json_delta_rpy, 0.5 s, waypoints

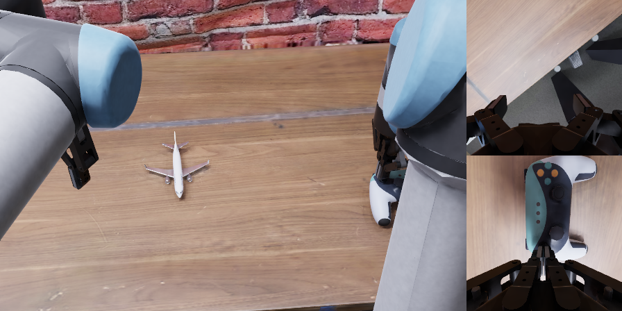R 517 -266 78, 0 0 -100, -100 -8 0, 1. L 335 252 322, 0 -1 -100, -63 -78 1, 85. Camera -193 76 845, 71 -7 -70, -9 -100 0

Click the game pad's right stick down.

{"right": {"position": {"x": -0.5, "y": -13.0, "z": 21.1}, "rotation": {"roll": 0.0, "pitch": -0.3, "yaw": -0.1}, "grip": 0.00}, "left": {"position": {"x": -0.1, "y": 0.0, "z": -0.1}}}
